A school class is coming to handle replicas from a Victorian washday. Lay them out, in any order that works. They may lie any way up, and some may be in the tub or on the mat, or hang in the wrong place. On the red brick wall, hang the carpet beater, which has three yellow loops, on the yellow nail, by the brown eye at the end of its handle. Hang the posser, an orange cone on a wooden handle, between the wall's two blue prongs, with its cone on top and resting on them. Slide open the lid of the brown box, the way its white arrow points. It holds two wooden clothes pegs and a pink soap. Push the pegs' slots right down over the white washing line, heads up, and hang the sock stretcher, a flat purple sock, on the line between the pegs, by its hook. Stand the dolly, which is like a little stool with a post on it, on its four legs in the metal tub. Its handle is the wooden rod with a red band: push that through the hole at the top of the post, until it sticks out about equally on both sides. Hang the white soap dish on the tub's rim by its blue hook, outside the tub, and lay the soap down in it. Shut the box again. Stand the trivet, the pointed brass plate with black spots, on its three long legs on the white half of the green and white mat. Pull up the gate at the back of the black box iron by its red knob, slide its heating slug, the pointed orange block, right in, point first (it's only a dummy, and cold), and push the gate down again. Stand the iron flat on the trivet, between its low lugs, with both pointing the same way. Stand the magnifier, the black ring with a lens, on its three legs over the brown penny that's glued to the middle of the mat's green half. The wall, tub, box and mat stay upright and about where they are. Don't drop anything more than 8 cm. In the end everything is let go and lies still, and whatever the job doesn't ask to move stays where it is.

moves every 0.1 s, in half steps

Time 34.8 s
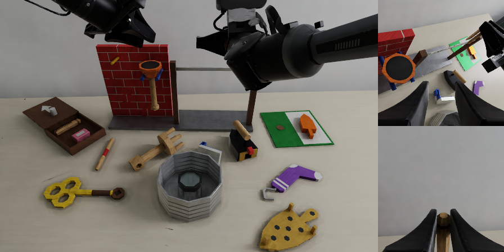C539 R523548387505517598600501495014 L477545371564566539576455452030

hold
hold
hold
R500506503
R500510503503502500490
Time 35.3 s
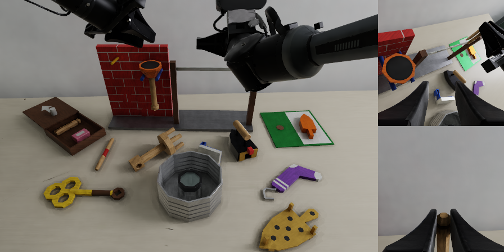C539 R523548387505517598600501495014 L477545371564566539576455452030

R503512502
R502508501
hold
hold
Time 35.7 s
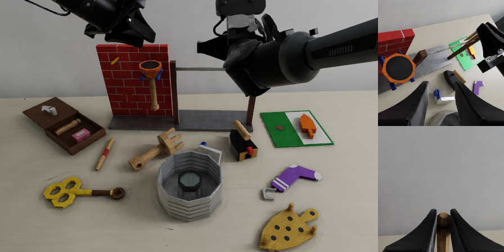C539 R524550388506516598600500494014 L477545371564566539576455452030

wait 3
R498502499
R498506499
R497510500
R497512500500502500490
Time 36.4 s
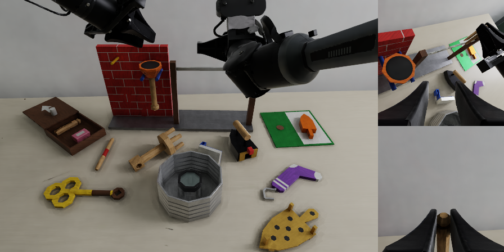C539 R524551388506516598600501493014 L477545371564566539576455452030

R497514500
R498512499
R497508498
R496508499
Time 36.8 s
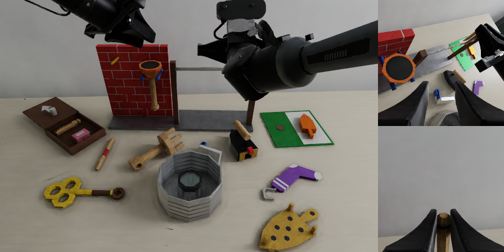C539 R524551388508516598600501492014 L477545371564566539576455452030

R496506499
R496506499
R496508499
R496508499
R496506499
R498506499
R498506499
R498504499
